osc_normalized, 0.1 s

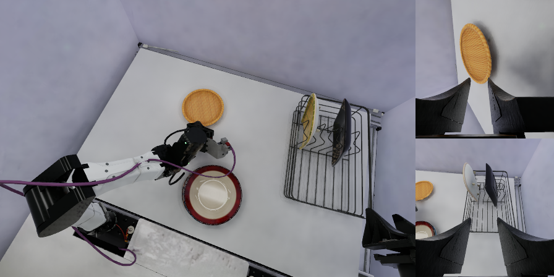R 263 -356 333, 96 11 -25, 11 -99 0, 48. L 421 114 75, 82 -16 -55, -57 -16 -80, 32. Camera 159 -21 748, 32 12 -94, 33 -94 -1

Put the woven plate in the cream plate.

[0.000, 0.000, 0.000, 0.000, 0.000, 0.000, -0.03, 0.003, 0.001, -0.001, 0.000, 0.000, 0.000, 0.32]
